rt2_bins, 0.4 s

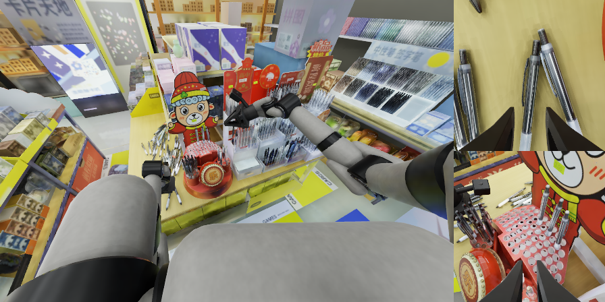R 579 46 332, 12 84 -53, 99 -15 -1, 10. L 429 331 42, 25 5 -97, 17 -99 -1, 24. Base. Camera 64 63 676, 71 -3 -71, -2 -100 2

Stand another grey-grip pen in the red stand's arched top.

0 128 128 128 128 128 128 224 121 125 121 126 126 120 185 128 128 128
